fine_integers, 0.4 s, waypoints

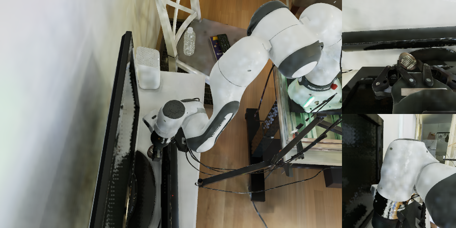R 612 274 113, 23 6 -97, -5 100 5, 63. Camera 520 712 1296, 3 -46 -89, -100 -7 1
61200,27386,11309,-626,29083,739,6334

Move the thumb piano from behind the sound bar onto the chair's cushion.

54595,11734,14963,538,29401,765,2325
